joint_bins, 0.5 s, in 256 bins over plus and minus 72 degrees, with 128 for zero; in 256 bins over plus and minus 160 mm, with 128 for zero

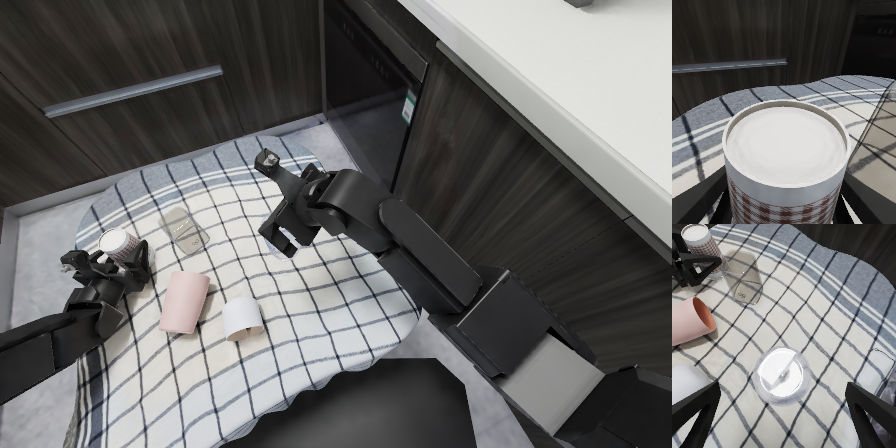R joints -21 3 44 -96 -21 13 64, 493 112 179, 36 60 -71, 87 -49 2, 98. L joints 8 -53 -59 64 73 4 47, 497 459 44, 99 -1 -14, -1 -100 3, 61. Torso joints 160. Base. Camera 218 26 615, 50 -1 -87, -1 -100 0

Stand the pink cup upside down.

128 128 128 128 128 128 128 254 128 129 128 126 128 129 128 242 128 128 128 128
